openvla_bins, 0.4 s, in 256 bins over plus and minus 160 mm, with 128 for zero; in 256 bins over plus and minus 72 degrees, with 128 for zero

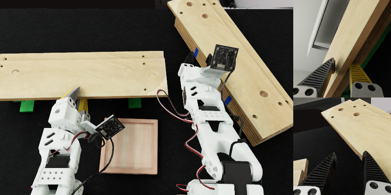R 111 -81 542, 0 -71 70, 98 14 14, 27. L -134 0 519, -1 -75 66, 35 61 71, 14. Camera 573, 3 -43 -90

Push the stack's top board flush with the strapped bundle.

128 128 128 128 128 128 59 128 126 126 129 128 128 0
